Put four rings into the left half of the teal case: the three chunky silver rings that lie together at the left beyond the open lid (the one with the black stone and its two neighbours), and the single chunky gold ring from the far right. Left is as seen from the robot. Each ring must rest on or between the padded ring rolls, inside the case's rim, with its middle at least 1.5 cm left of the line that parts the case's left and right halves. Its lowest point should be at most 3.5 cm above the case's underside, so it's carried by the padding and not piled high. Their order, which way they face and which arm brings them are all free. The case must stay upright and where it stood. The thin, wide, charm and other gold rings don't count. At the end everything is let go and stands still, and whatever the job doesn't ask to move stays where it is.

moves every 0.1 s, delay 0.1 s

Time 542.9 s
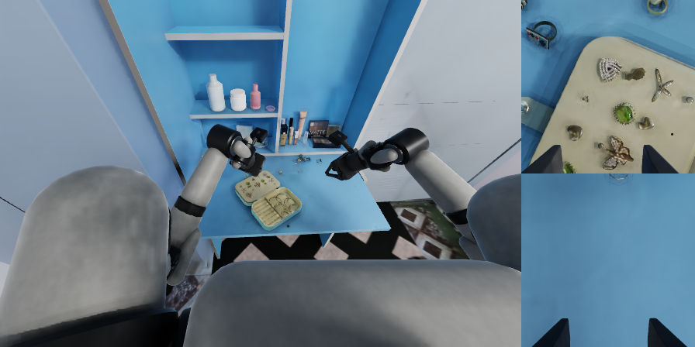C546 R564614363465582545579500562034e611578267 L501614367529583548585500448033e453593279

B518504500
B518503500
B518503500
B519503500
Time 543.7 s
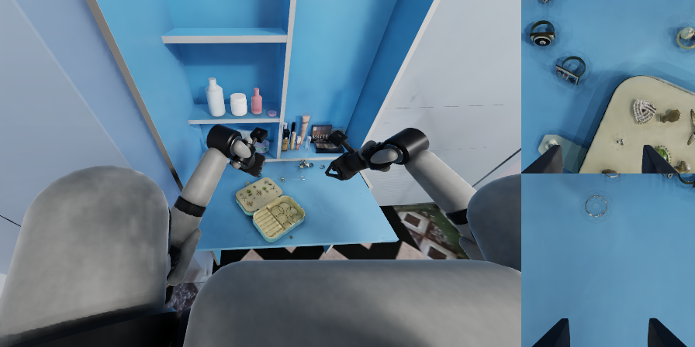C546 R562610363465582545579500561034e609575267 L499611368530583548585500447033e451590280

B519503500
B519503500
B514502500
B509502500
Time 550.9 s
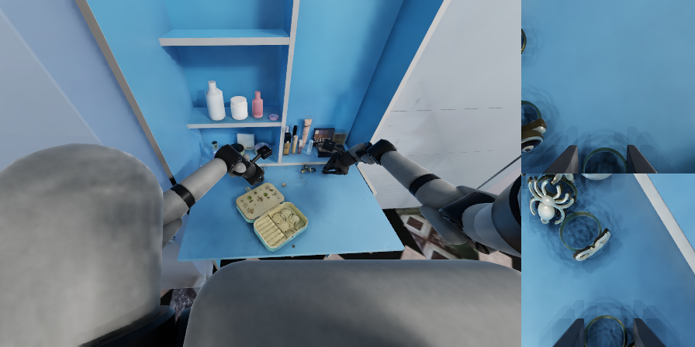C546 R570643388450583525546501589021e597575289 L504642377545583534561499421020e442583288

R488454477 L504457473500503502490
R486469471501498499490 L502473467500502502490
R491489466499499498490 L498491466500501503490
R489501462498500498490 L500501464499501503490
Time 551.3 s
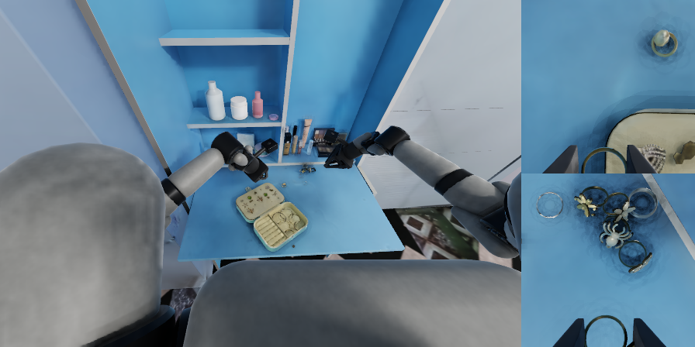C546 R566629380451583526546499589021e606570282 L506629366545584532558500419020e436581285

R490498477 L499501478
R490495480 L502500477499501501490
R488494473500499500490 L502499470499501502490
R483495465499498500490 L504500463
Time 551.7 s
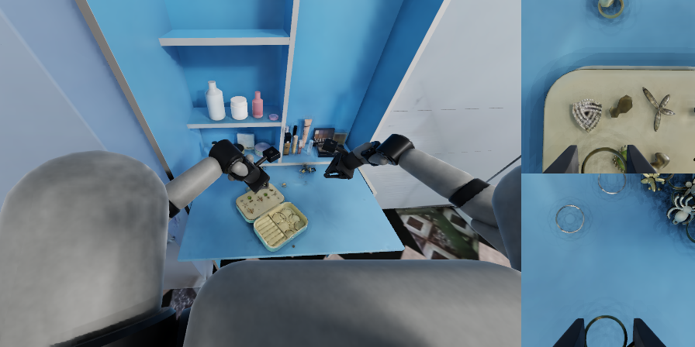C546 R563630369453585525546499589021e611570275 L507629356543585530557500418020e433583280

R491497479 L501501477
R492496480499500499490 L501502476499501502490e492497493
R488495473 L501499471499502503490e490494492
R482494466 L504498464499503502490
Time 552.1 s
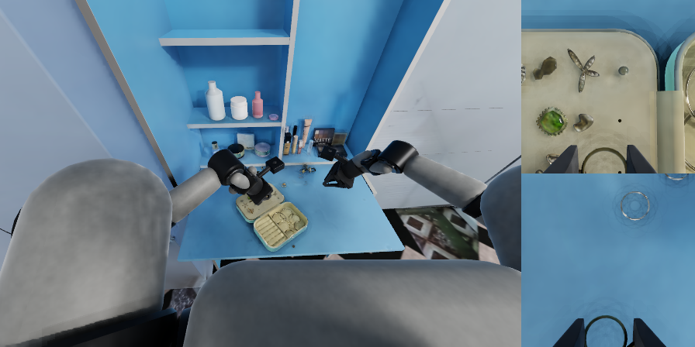C546 R559630359454586524547500589021e615568269 L509630344543586528555499417020e431585275

R485498465499499499490 L503500465500501502490
R488498467 L504505461498502503490
R488495474500499499490 L503504469498502502490e491492495
R490497478 L501504478499502502490e490486499
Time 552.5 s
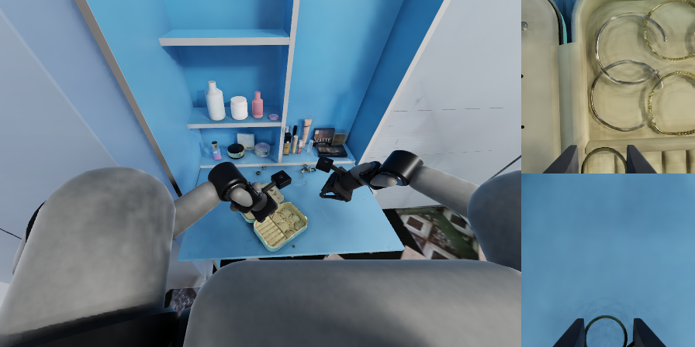C546 R554630346455586524546500589021e618566264 L511630329542587524553499415020e429586270

R491496481499499499490e505484499 L497505486501501503490
R490495483e504481501 L498505489
R494493490 L501503491500501501490
R493490495 L501504494e496490503
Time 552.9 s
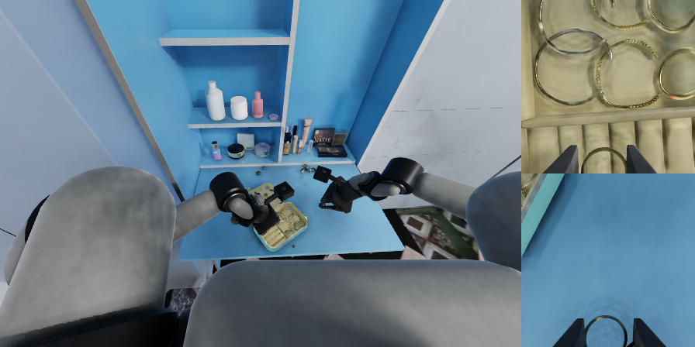C546 R552632338457588521547501588021e620562262 L512633322540589522551498414020e426583269

R492493491500498500490 L499506498e495488504
R492494491e501487503 L495506501
R493495492e501485504 L496506501
R495493496501500500490 L498505501
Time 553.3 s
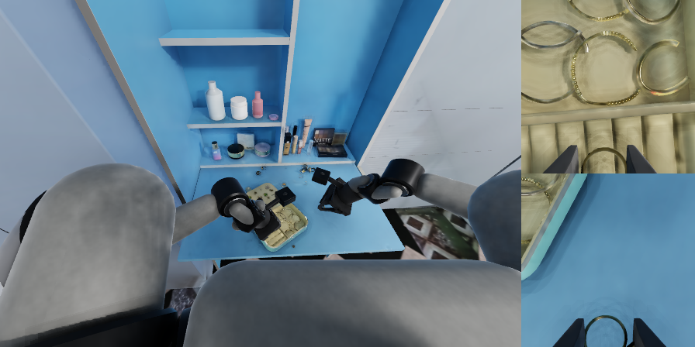C546 R550631335457588521546501589021e620559262 L512635320541589521550497413020e426581269

R498492500501500498490 L497506501
R495495495 L498506501
R493494496e499488505 L498504500501500501514
R493494497e499486506 L499502499500500501509e498494503
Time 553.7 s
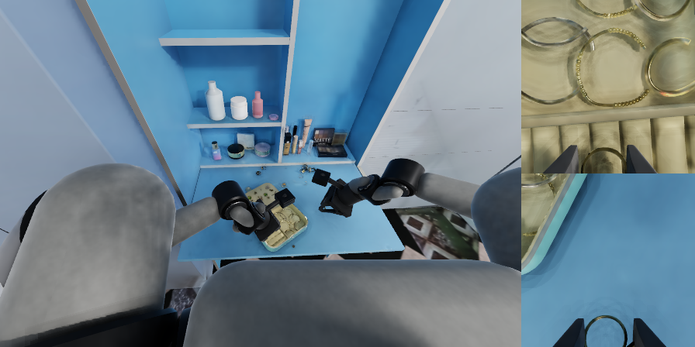C546 R550631333459589521546501589021e620557263 L512637321540589523550499414021e425581269

R498492503 L499500499500500500506e498494503
R501492506 L497498504
R497495501 L497498504
R497496500 L498497503
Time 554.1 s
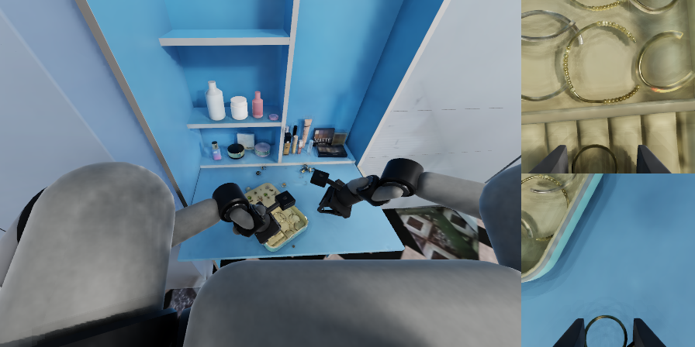C546 R549630333459589521546501589021e620554264 L512638319541589521550498413029e425580270

R498496500 L499498502
R498497500 L498499502
L499499502
L499499502
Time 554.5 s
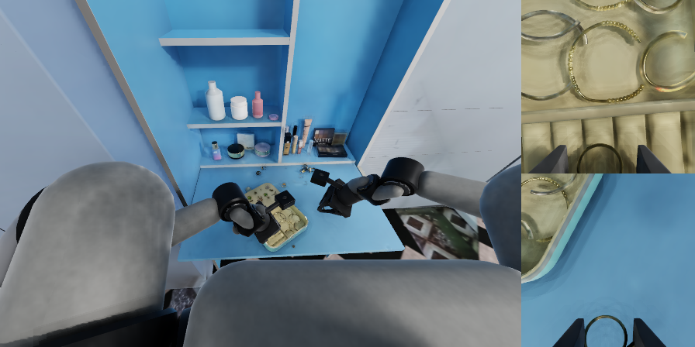C546 R549630333459589521546501589021e620554264 L512638320540589522550499413029e425580270

hold
hold
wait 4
L499489505
L497477510
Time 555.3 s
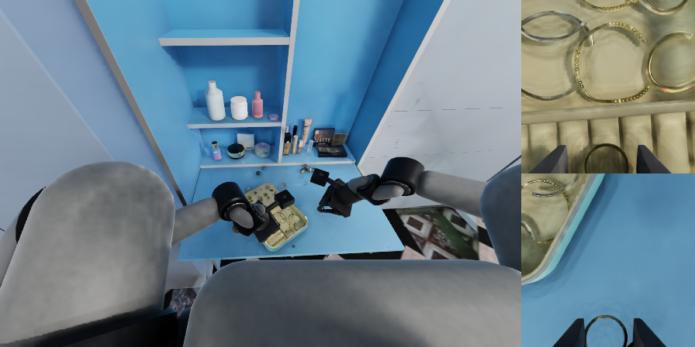C546 R549630333459589521546501589021e620554264 L511638321540589522550499414029e425579270

R491500498500501499490 L495478522502499499500
R482500496 L494488530502498498500
R474500494499501501490e492508513 L492495532
R469500493e489510516 L492497533500498498509e500486514
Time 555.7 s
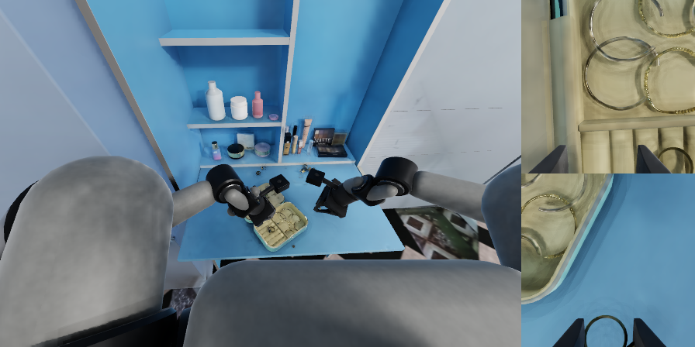C546 R544629332459589521547500588021e619558266 L508631330539588525553501415029e424576273

R470500498501503499490 L495497534501498497509
R466499497 L494499533500499497506
R475502494 L498500520
R475503493498501501490e487512512 L497499522501499499500
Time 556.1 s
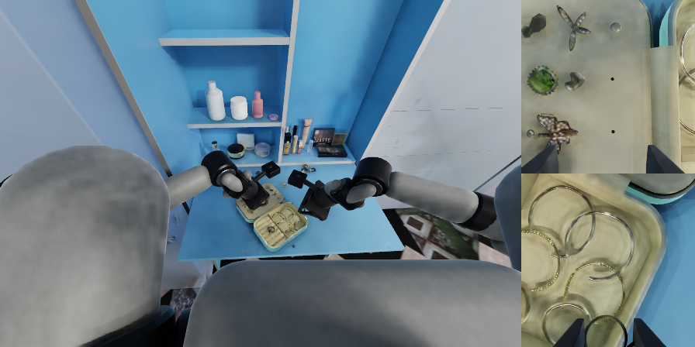C546 R532628331460588524549499587021e613565272 L504631343541587527555500417037e425572278

R473504493e482518514 L498500527500499498500
R464502492499502500490 L494500535501499497500
R476500498 L497498523
R478505494 L498499521500499498500
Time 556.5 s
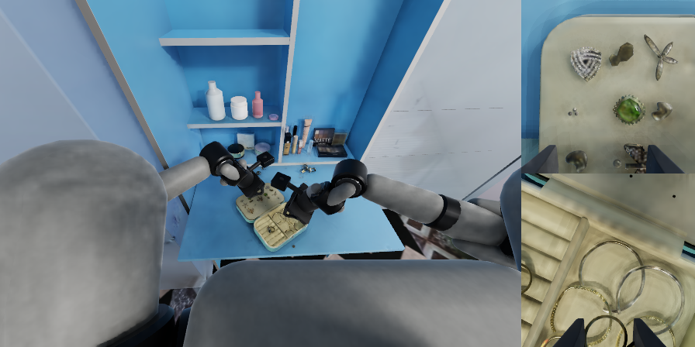C546 R520628328460588524551500586021e606573277 L501631355541586529557500418037e427571282

R478507494499502498490 L497500527500499498500
R467505490 L494499536502498498500
R468509489498501501490 L495499536502499497500
R474513494499503501490 L498501533501499497500
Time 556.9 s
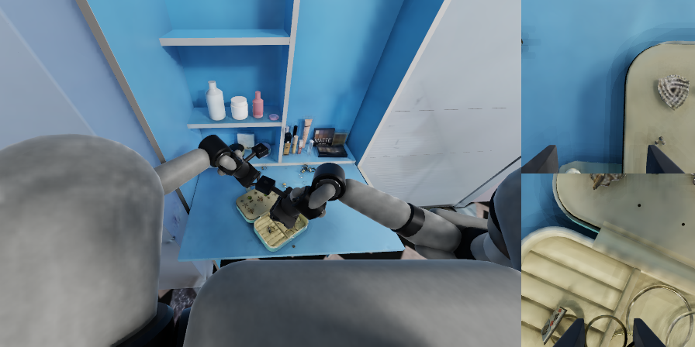C546 R510629326461589525552499585021e597585278 L497631367542585532560501420037e430570286

R479512494 L499501526
R488513496 L503502522500499497500
R495514499e491510492 L505504519501499497500
R498515498e493510491 L504506515
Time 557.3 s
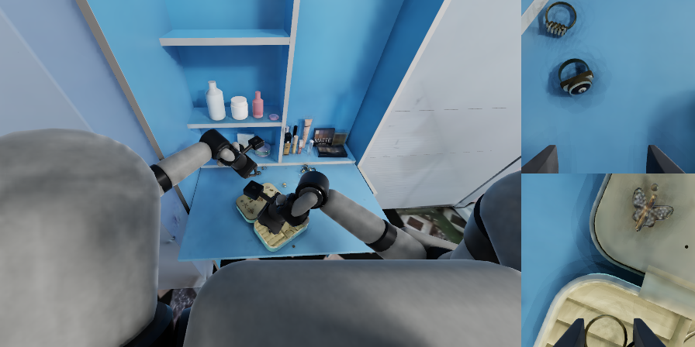C546 R503633325461588526554499584021e587596274 L495633378543584534562501422037e434570290

R496512494 L506505509
R498508496 L506504507
R499508497 L507505506
R499508497 L507506504
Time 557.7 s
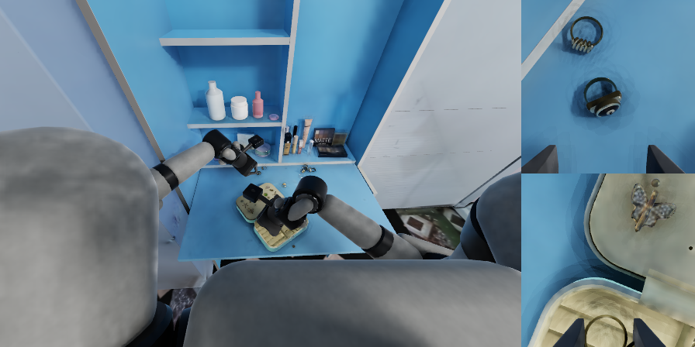C546 R503636325462588526555499584021e586598272 L495635382543583535563501422037e437571292

R500508497e496506494 L507506503
R500507498e496507493 L507505502
R499505495498500500514 L507505502
R498500497499500501508 L508506501
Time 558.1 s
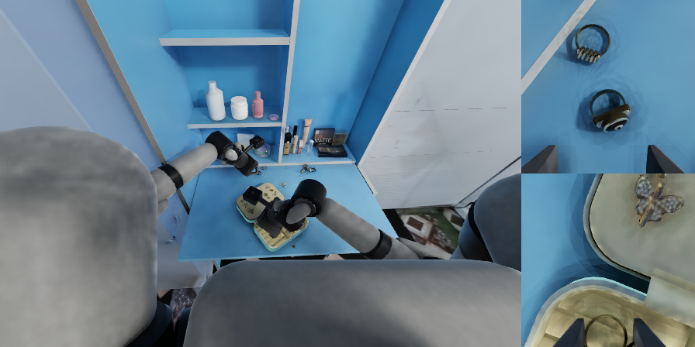C546 R503638324462589526554499584022e585599271 L496637384543583535563501422037e439572293

R500501498499500500505 L507504500
R500502499 L506502498
L505502497
R500502499 L504502498
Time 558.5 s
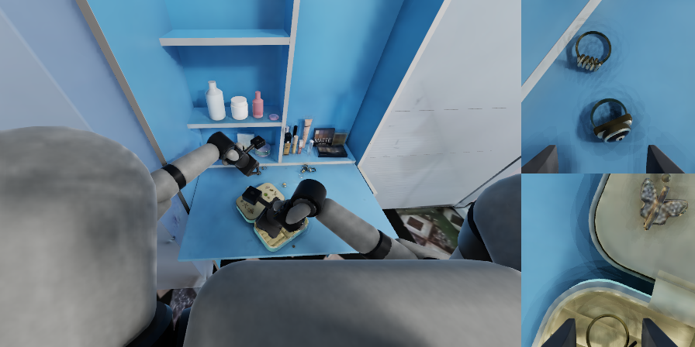C546 R502638324462589526554499584029e585599271 L497637385543583536563501422037e440573294

R501502499 L504502498
L504502497
L503501498
L502501499
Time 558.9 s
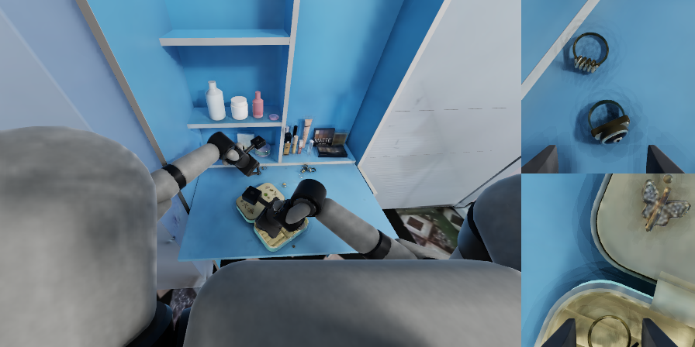C546 R502638324461589525554500584029e584599271 L498638385544583535562500422037e440573294

L502500499
hold
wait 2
L504506501
L506511503
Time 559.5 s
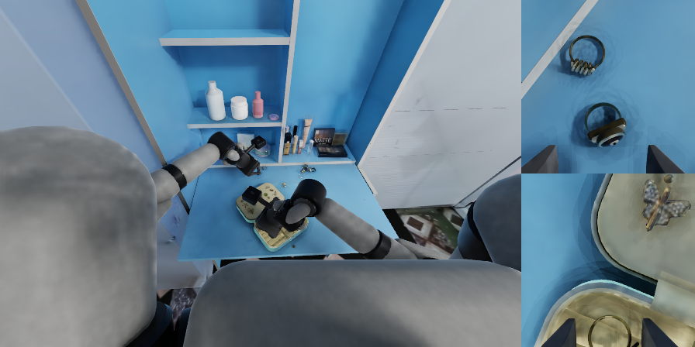C546 R502638324461589525554500584029e584599271 L498638385544583535562500422037e441573294

L506510502
L506508502499500499500
L504508502
L504507502
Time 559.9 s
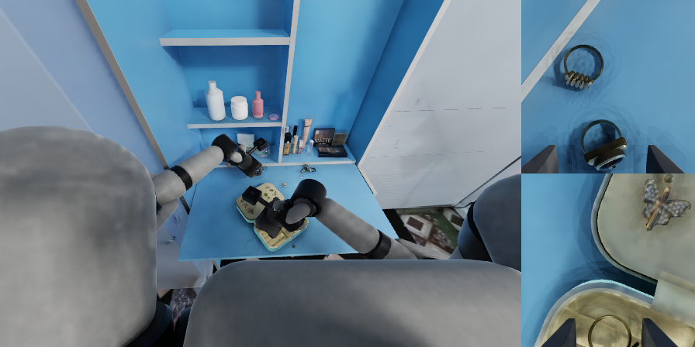C546 R502638324461589525554500584029e584599271 L500641386544583534562500422037e444574295

L503504502
L502505501
L501505501
L501505501
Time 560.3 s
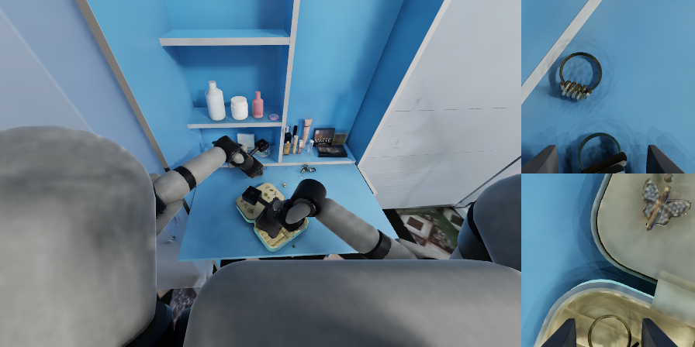C546 R502638324461589525554500584029e584599271 L501643387544583534562500421037e445575296

L502504501
L501503501
L501502501
L500502500500500499472
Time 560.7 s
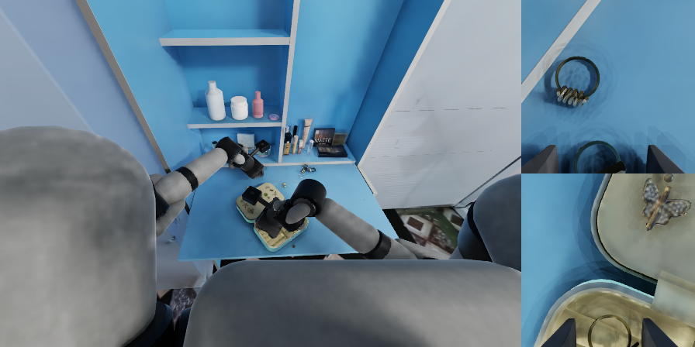C546 R502638324461589525554500584029e584599271 L502644387544583534562500421037e446575296

L500501500500500499472
L499501500500499500485
L498501500500499500490
L499501500500499500490
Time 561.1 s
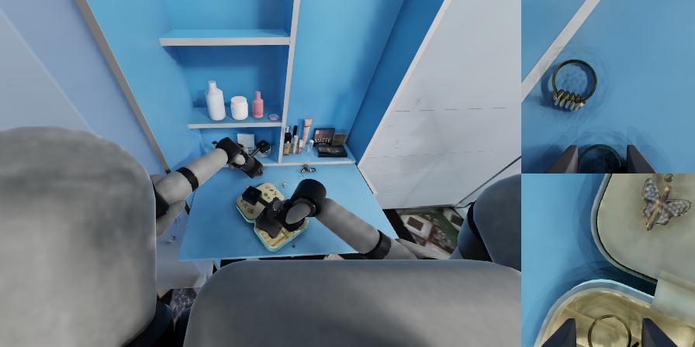C546 R502638324461589525554500584029e584599271 L502644387545582534562499421020e447575296

L499502499500499500490
hold
L498502500
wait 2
R501491500
R501483500
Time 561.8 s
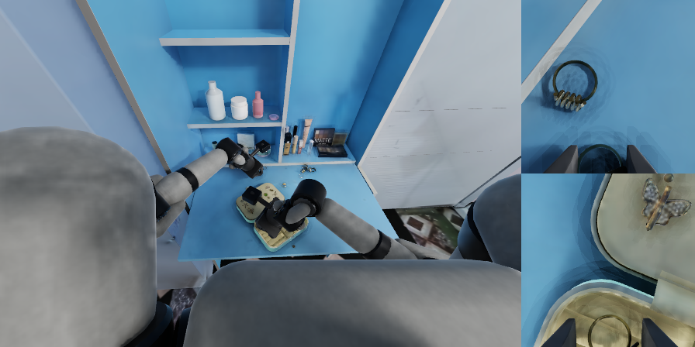C546 R503638324462589525554499584029e585599271 L502644387545582535562500421020e447575296

R509474500
R519471500
R532482499 L499489496
R535491497 L500476493499501500490
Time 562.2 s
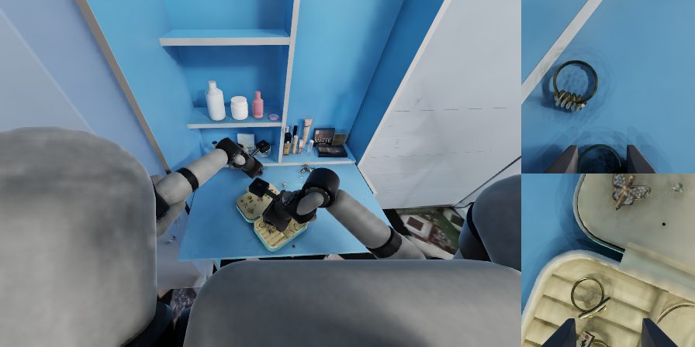C546 R509630324462589525555500584029e588598270 L502644387545583535562499422020e446575296

R525495497 L501475497
R520496498 L500475492501502501490
R519495497 L504473479500502502490
R528495500 L505471474501503502490
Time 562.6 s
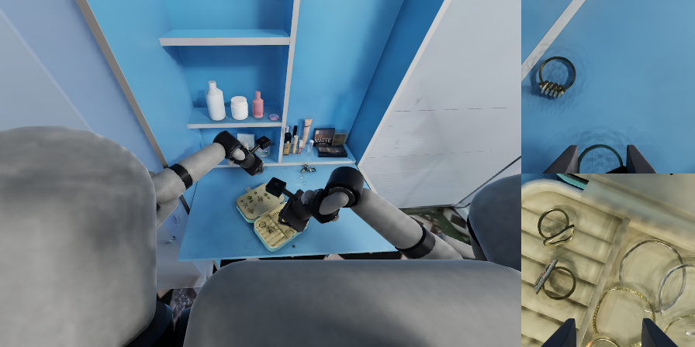C546 R519629323461589524554502584029e599591267 L503636382545583533562498421020e442573295

R520496503 L502483486
R519496503 L501494482
R518495500e524459500 L504497470499501502490
R527495500 L508496462498503501490
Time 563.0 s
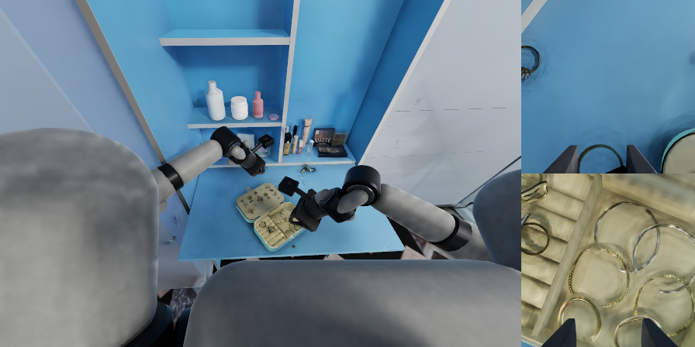C546 R527628323461589524555501584029e609578267 L504630374544584533560500420020e437572291

R519496501 L505496477
R515497499 L503499477500502501490
R512496497 L505499470
R520496498 L509499462499503501490
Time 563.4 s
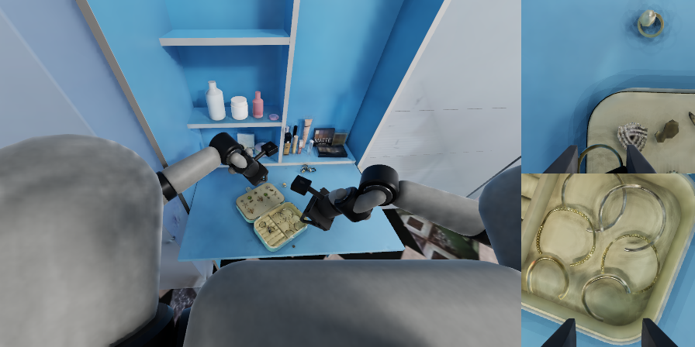C546 R535627323462589525555500583029e616565266 L507629362543585531559499419020e433574287

R512496499 L505500475
R509497498 L504498476
R508496498e504471497 L505497470501502501490
R514496497e505465496 L508498463499503501490
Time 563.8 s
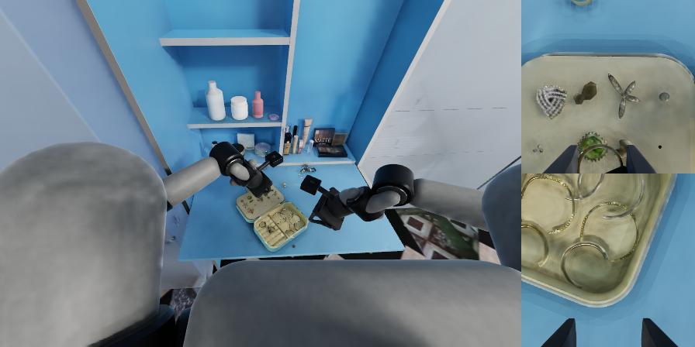C546 R540627323462589525555500584029e620555264 L509629351543586529557500418020e430576282

R514496503 L504500476
R511497504 L505499476
R508498501 L506497470500502501490
R512499499e500477496 L509498462499503501490
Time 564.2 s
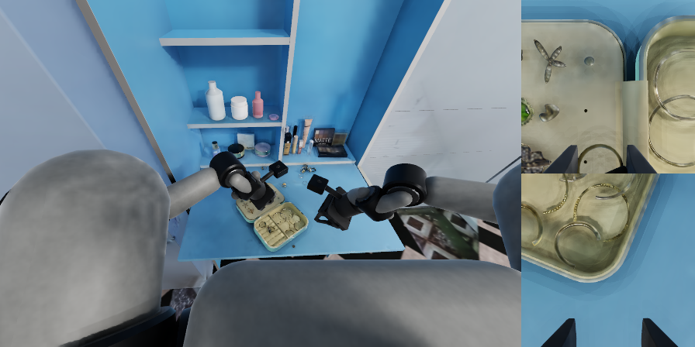C546 R545625323462589525554500584029e621546263 L511630339542586528556500417020e428578278

R508498500e499479499 L505499476
R508496504 L505500476499502501490
R507494506 L505500470
R507498500 L509499467499503500490
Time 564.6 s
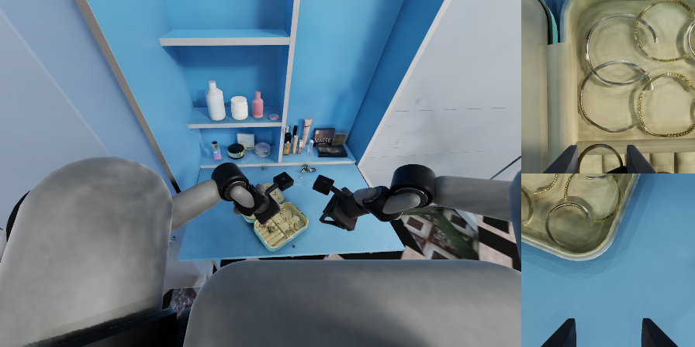C546 R548625322462589525554500584029e621540262 L513630328540588526554500416020e427580273

R505499500 L506504473499503501490e497499494
R502499500e497488501 L504505480
Re496487501 L504504484500502500490
R501496504 L504501490
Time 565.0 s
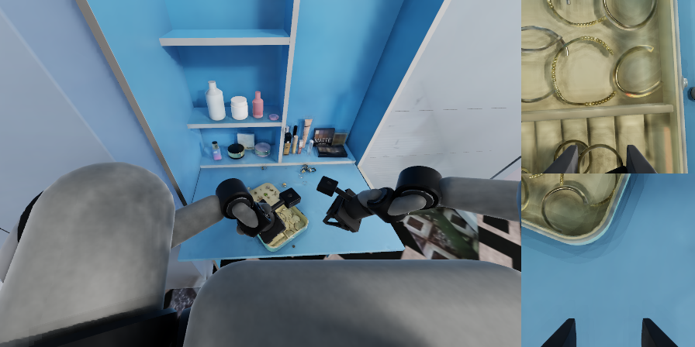C546 R551626321462590524555501584029e620537261 L515633316540589522551499414020e427582270

R497493506 L503504494
R497498501 L502504498
R497499500 L501505497
R497499500 L501506497
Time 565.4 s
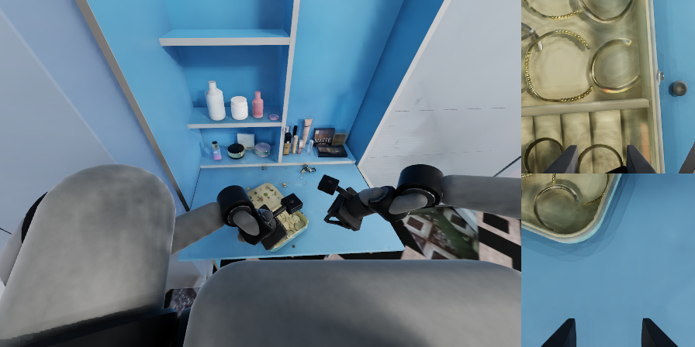C546 R551625322463589525555500584029e620535261 L516634314540589523551499414020e426583269

R498499500e496492503 L501506497
Re496490503 L501506499
R501497505 L501506500
R500497504 L501504500499501500514
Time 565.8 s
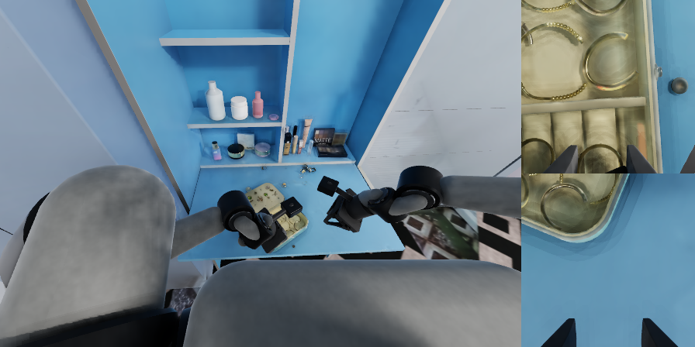C546 R551625323462589525554499584029e619533262 L516637313540589523551499414020e426583268

R499502496 L502501499499501500509
R500503496 L502498500500501500505
L501498500
R501499501 L502498500
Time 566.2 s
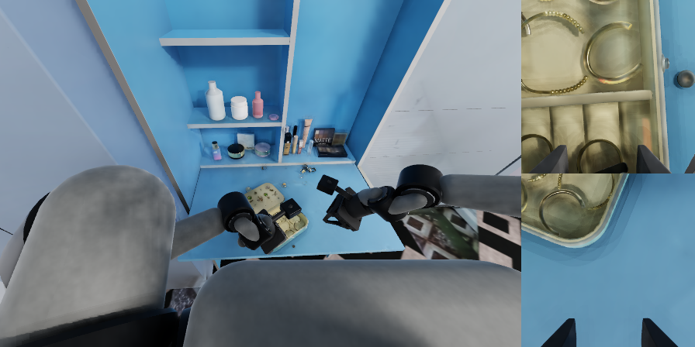C546 R551625322462589525554500584029e619533262 L515639313539589522551499414028e426583268

L502498500
L501498501
L501498501
hold
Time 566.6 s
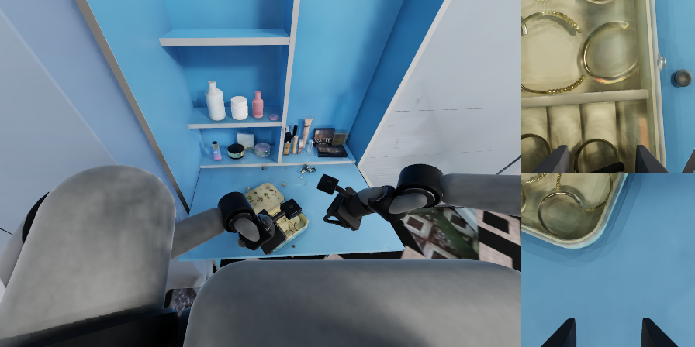C546 R551625322462589525554500584029e619533262 L515638313539589522551499414028e426583268

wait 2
L500488505500499499500
L500476510501497499500
L499477526504492499500
L500486534504488498500
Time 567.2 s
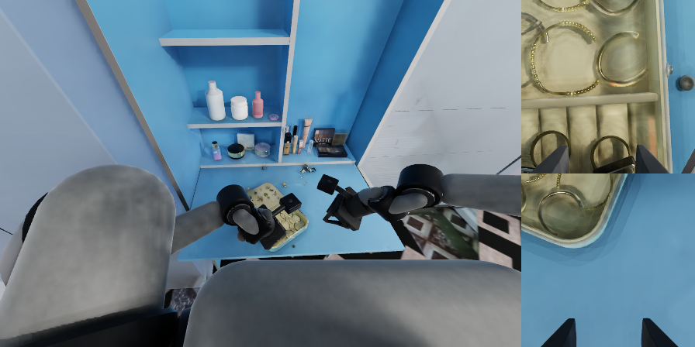C546 R551625322462589525554500584029e619533262 L515633316539589524553500415028e428584268

L500493532502487498500
L502498530501488497506
L501499535502487497506
L496502538503486499500
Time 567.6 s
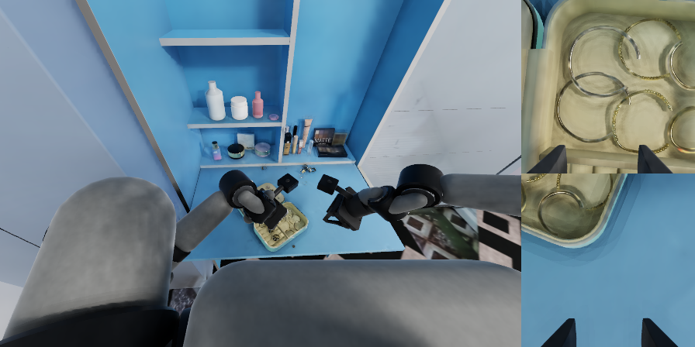C546 R551625322462589525554500584029e619533262 L515630330537587533566501425031e439597267

L499502535503487498500
L497502536502487498500
L495501537502487499500
L496500537503487499500
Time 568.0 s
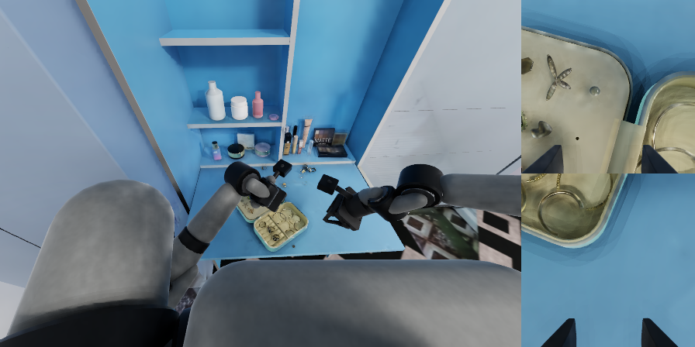C546 R551625322462589525554500584029e619533262 L515630345533584543578501438033e449603269

L497501537503487498500
L496500537503487498500e534508507
L496499537503486499500e536507508
L500501535501487497500
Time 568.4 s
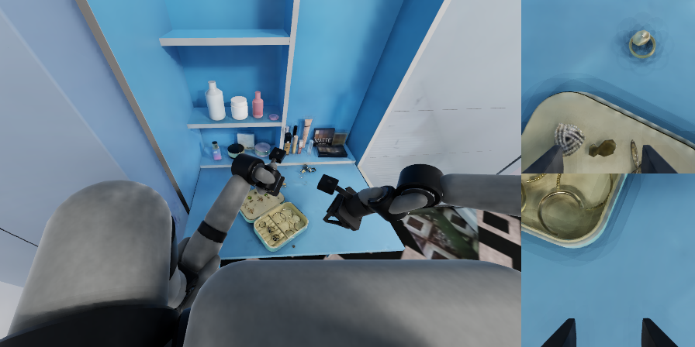C546 R551625322462589525554500584029e619533262 L513630360525582552588503452033e461606272

L498502534502487498500
L494500538504485499500
L496499537504485498500e539498510
L497500528502488498500e536498506
